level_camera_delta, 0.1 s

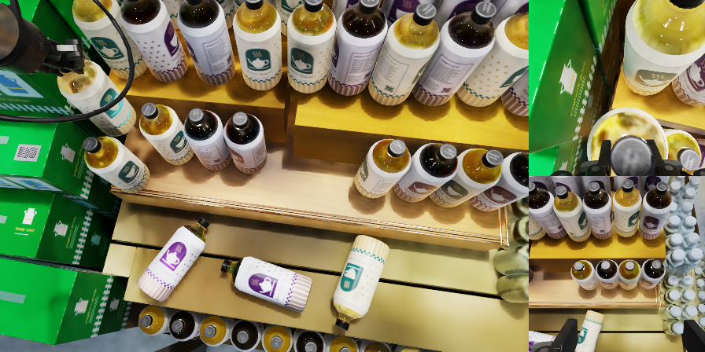R 331 249 60, 6 88 48, 99 2 -15, 88. L -371 505 375, -5 93 37, 99 1 11, 31. Camera 953, -6 95 32, 100 6 0

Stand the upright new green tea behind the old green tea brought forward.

L501516499500500500469
